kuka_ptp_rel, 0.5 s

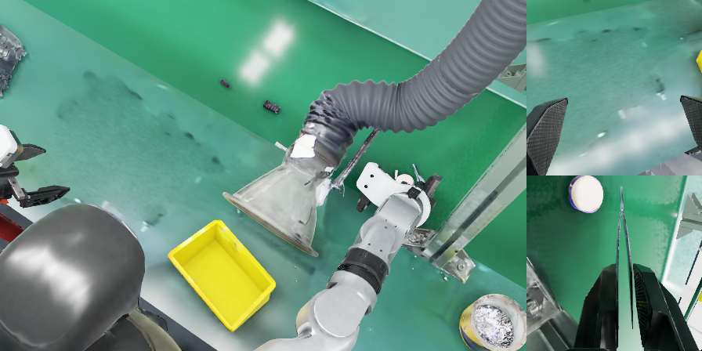R joints -77 -34 60 65 -12 7 29, 488 -216 88, 74 -7 -67, 67 -1 74, 10. L joints 22 39 72 -47 -20 72 -79, 163 278 164, 75 -32 -58, -35 -93 7, 82. Camera 14 -213 964, 36 24 -90, 55 -83 0

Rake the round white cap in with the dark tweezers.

R: PTP_REL {A1 -0.08, A2 -0.01, A3 0.52, A4 0.16, A5 0.20, A6 -0.05, A7 -0.20}
R: GRIP(0.0)
